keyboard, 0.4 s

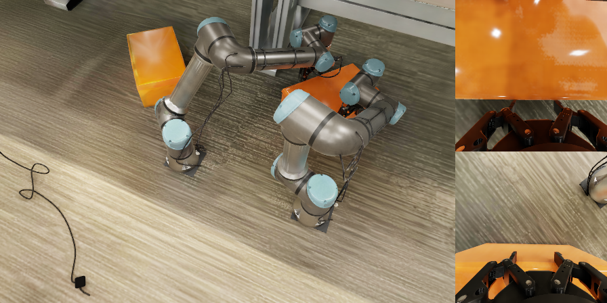R 535 1145 881, 0 100 0, -90 0 -44, 88. L 409 1146 1140, 0 100 0, -90 0 -44, 87. Camera 1298, 0 85 53, 100 0 0

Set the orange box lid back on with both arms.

R> a7 f1 w78 q15 L> a62 w30 q15
